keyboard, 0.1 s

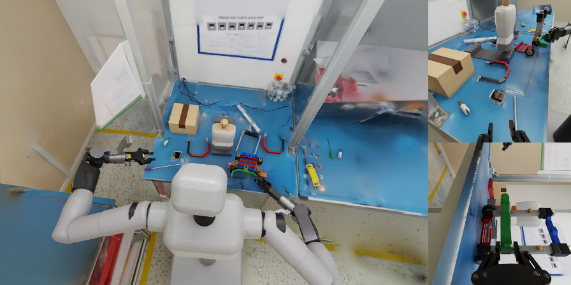R 229 1104 459, -72 0 70, 1 -100 1, 23. L -311 1093 582, 81 50 29, 33 2 -94, 30. Camera 1173, 1 85 52, 100 -1 0

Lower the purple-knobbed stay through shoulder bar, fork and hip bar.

R> x23 L> a8 f5 s7 k1 e1 j2 x1
